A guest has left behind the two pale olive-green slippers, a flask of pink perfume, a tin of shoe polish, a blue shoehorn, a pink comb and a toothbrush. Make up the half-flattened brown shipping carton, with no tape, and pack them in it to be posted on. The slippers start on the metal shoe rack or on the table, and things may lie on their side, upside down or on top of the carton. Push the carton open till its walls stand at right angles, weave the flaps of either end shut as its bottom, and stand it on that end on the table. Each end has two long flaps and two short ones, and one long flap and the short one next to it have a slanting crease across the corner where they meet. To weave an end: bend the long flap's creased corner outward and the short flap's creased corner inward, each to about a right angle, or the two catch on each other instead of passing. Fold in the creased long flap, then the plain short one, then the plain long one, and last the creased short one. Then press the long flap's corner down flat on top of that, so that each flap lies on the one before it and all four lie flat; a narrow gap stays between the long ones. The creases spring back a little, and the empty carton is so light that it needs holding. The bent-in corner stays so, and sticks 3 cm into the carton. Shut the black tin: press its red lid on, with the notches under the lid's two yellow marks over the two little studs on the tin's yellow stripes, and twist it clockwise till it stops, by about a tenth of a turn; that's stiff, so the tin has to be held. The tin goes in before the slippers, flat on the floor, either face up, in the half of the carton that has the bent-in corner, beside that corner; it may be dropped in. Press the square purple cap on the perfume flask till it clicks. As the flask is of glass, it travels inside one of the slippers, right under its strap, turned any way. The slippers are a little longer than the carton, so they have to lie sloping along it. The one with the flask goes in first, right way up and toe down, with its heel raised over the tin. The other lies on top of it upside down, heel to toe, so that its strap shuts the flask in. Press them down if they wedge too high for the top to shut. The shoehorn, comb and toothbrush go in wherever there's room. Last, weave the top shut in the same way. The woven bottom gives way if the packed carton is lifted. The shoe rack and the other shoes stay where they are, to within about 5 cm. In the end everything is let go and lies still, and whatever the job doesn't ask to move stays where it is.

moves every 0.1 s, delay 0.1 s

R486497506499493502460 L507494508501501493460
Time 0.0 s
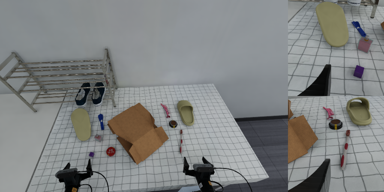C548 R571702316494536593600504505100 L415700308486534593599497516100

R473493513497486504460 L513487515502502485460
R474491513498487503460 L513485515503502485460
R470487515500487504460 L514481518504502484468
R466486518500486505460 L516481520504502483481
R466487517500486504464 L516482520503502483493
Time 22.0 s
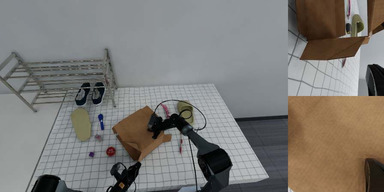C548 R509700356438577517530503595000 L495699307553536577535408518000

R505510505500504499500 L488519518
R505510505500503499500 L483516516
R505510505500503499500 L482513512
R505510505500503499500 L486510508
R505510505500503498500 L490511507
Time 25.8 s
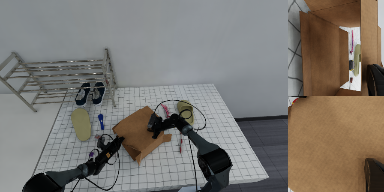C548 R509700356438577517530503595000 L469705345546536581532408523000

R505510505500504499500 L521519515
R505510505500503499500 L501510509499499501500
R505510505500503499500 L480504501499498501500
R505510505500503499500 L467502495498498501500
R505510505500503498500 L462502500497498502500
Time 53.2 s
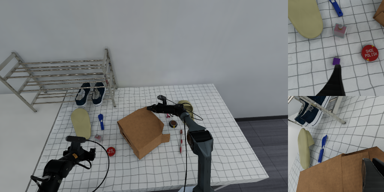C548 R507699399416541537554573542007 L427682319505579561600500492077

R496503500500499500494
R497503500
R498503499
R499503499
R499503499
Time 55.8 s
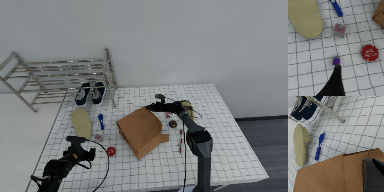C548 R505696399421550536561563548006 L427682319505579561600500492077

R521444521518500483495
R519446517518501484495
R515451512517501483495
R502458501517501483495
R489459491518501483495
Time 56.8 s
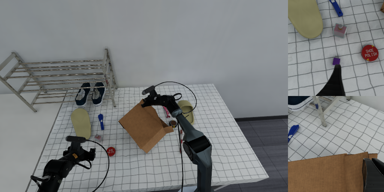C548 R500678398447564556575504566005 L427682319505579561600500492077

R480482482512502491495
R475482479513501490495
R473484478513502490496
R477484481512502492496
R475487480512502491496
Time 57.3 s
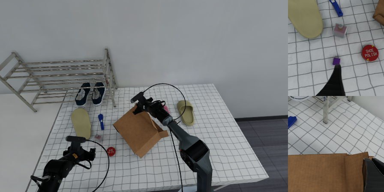C548 R489678388459564565572479566005 L427682319505579561600500492077

R474488479513502490496
R479488483512502492496
R477492481512502491496
R477498480512502490496
R482499484510503492496
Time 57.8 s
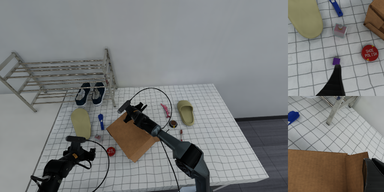C548 R478678380468558575565456562005 L427682319505579561600500492077

R481502483509503492496
R482502485509503492496
R486500488508503494496
R488499490507503495496
R489504491506502495496
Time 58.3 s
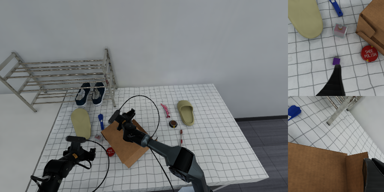C548 R470680373475551582559440555005 L427682319505579561600500492077

R490508492504502496496
R493509494502502497496
R493511495501501498496
R493512494500501497496
R492513493500501497496
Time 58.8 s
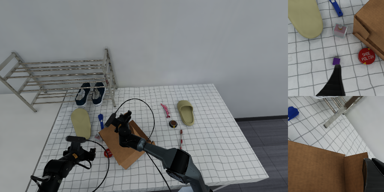C548 R468680372478546586556434550005 L427682319505579561600500492077

R492514493500501497496
R491512493501501497496
R492509494501500497496
R495506495
R497504497
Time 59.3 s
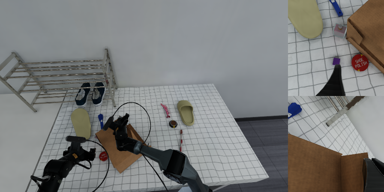C548 R465684369480546587553431549005 L427682319505579561600500492077

R499501498
hold
R500497499
R500497499
R501497500
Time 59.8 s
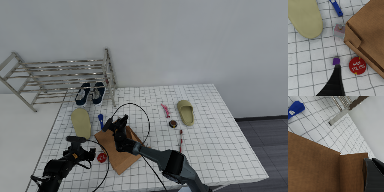C548 R465685369480546586553431549005 L427682319505579561600500492077

R501497500
R500497500
R501497500
R501497500
R500497500
R500497500
R500497500
R500497500
R500498501
R500498500
R499498500
R500498500
R500498500
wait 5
R500499500500500500530
R500499500500500500530
R500499501500500501521
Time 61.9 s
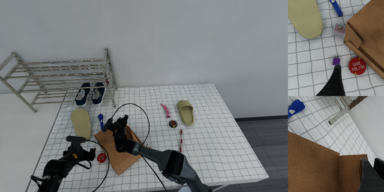C548 R465686369480546586551430549030 L427682319505579561600500492077

hold
hold
hold
hold
hold
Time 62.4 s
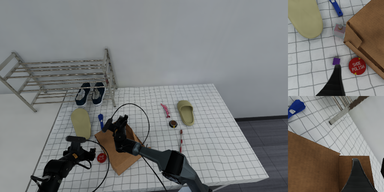C548 R465685368480546586552430549033 L427682319505579561600500492077

hold
R504497497495501505500
R509495495489501511500
R513494494485500515500
R516495494484500516500
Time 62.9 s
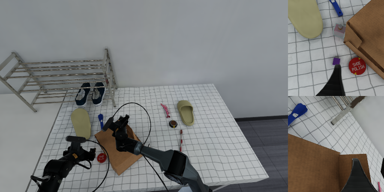C548 R466683367476552582560442554033 L427682319505579561600500492077

R516500495484499515500
R515504494484499515500
R514508493483499516500
R513509493483499516500
R513510493483499516500
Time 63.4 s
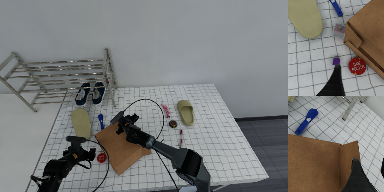C548 R473682364464563569572472564033 L427682319505579561600500492077

R513509493484499516500
R513508493484499517500
R513508493484499517500
R508506496490499511500
R507505497491499510500
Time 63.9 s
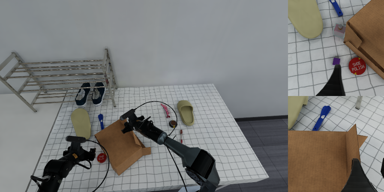C548 R478685360450568553575504566033 L427682319505579561600500492077

R507505497492499510500
R509505497491499510500
R506503499495500507500
R506503499495500507500
R507503499495500507500
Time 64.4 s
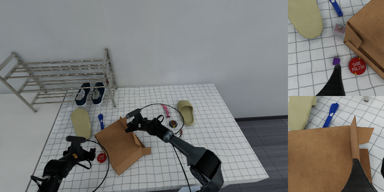C548 R480686358442567546574519565033 L427682319505579561600500492077

R508504499493500509500
R508504500493500508500
R506504500496500505500
R504504501
R503504500
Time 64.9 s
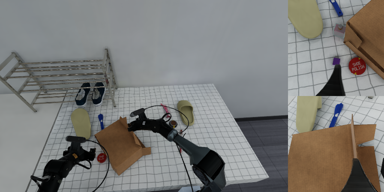C548 R482686358435565541571532562033 L427682319505579561600500492077

R503504501
R503504501
R503504501
R502504501
R501503500
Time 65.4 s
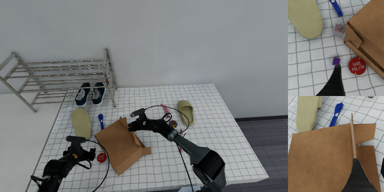C548 R482686358436565540571532563033 L427682319505579561600500492077

R501502500
hold
hold
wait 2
R492504498504500496500
R485509496507501492500
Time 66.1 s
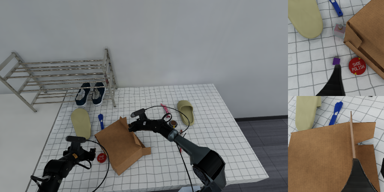C548 R483687358436565541572531563033 L427682319505579561600500492077

R487508497506501493500
R486510502504501495500
R487510506503500497500
R486508508
R489504506
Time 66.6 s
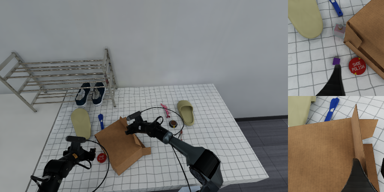C548 R479692358442569545575522563033 L427682319505579561600500492077

R489501505
R490501506
R489501507
R489502506
R489502506
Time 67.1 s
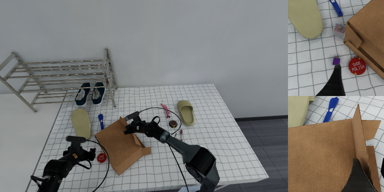C548 R477694360443569545575522563033 L427682319505579561600500492077

R489502505
R491500504502499501466
R492498502502499501466
R493496501502499501481
R494498501
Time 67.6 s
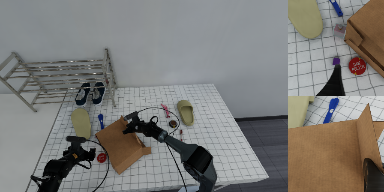C548 R476695360442568545575522563003 L427682319505579561600500492077

R495498501
R495498501
R495497501
R496497501
R497498501
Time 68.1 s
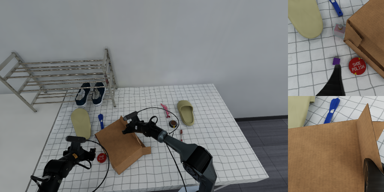C548 R475695360442568545574522563003 L427682319505579561600500492077

R499498501
hold
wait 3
R512494508499500501498
R523488516498500503498
R532484521496500504498
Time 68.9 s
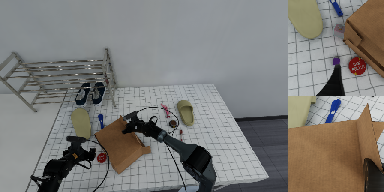C548 R476695363441567545573521564003 L427682319505579561600500492077

R527485516496501504498
R527485514495500505498
R529485514494500507498
R534485517493499508498
R526487512494499507498
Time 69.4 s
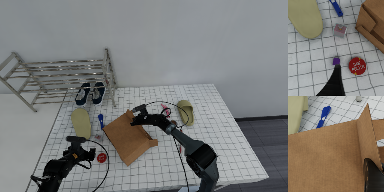C548 R488690372438566542573530562003 L427682319505579561600500492077

R525485511495499506498
R527485512494499506498
R531485515493498506498
R525490511494499505498
R524489511496499502498
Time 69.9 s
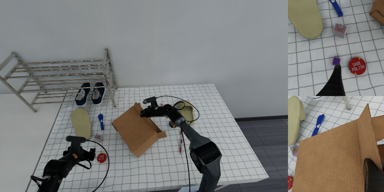C548 R500684381434563540571537560003 L427682319505579561600500492077

R525486511497498500498
R529483513498498499498
R533481514503499493498
R532480513507499488498
R521481505509499484498
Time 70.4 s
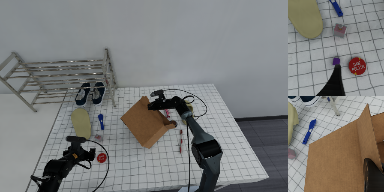C548 R511677389437565544573529562003 L427682319505579561600500492077

R511483498510499482498
R493487485510500482498
R477487475511499483498
R468489471512500484498
R467494470511501485498
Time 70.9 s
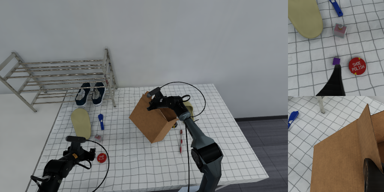C548 R508671385454570555574497567003 L427682319505579561600500492077

R479498479507502490498
R481502480508502489498
R479504478509502488498
R485503482507502490498
R482504480508502490498
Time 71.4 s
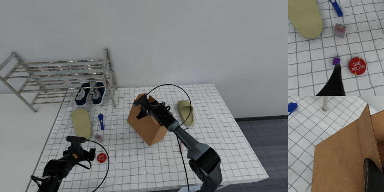C548 R496672376466569564571475565003 L427682319505579561600500492077

R480507479510502488498
R487506484508503490498
R483509482508502489498
R482516481508502487498
R491517486505504488498
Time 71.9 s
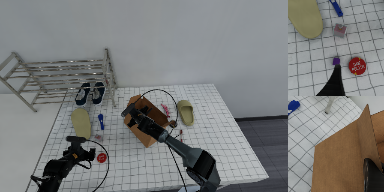C548 R486673369473562574566456561003 L427682319505579561600500492077

R490520484506504487498
R491519485507504487498
R495517487507504488498
R495515488506504489498
R498514491505504490498
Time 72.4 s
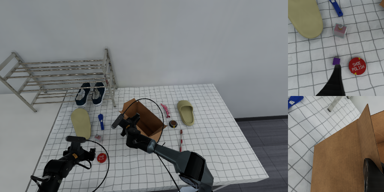C548 R478679362480557580558442556003 L427682319505579561600500492077

R501512493505505491498
R505508496503505493498
R506506497503505494498
R506505497503505494498
R506505497503505495498
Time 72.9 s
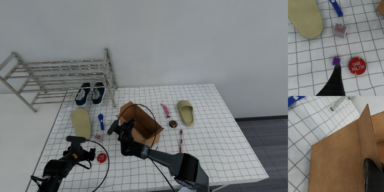C548 R475682359484554583554435553003 L427682319505579561600500492077

R505505497503505495498
R505505498503505495498
R505505498503505495498
R507504500502505497498
R509503501501505498498
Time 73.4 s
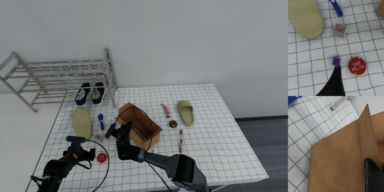C548 R473684357486552584550430551003 L427682319505579561600500492077

R511502502500505499498
R511502503500505499498
R511502503500505499498
R511502502500505499498
R510502502500505499498
R508502502500504499498
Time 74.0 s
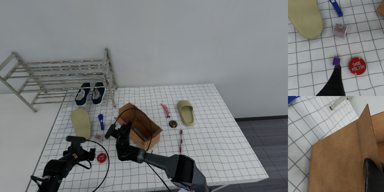C548 R474684357488551585551430550003 L427682319505579561600500492077

R505502502
R503501501
hold
hold
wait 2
R500499500500499499522
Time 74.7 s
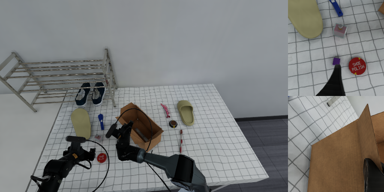C548 R475684357490551585552430548003 L427682319505579561600500492077

R500498500500499499522
R500497500500500499514
R500496500
R494484488
R487474477
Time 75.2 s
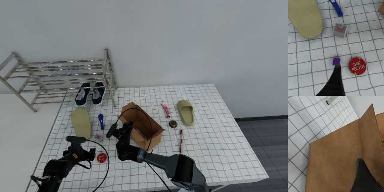C548 R476683358492551586550428548023 L427682319505579561600500492077

R485464474499499504500
R485460474499497505500
R499453494499496510500
R512447512499495514500
R522458524498494515500
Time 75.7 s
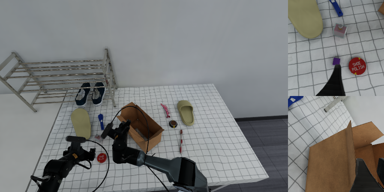C548 R475668353489551585553431549023 L427682319505579561600500492077

R524472528497492515500
R523485526497491513500
R523502521495492511509
R523511518495493511509
R522515515495494511500
